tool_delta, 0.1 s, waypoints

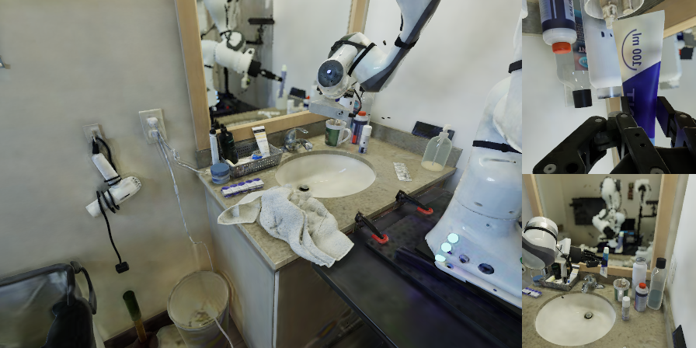R 298 238 1026, 33 36 87, -91 -13 39, 30. Camera 498, 0 51 86, 100 0 0

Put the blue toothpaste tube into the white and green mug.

R487491546495489490470
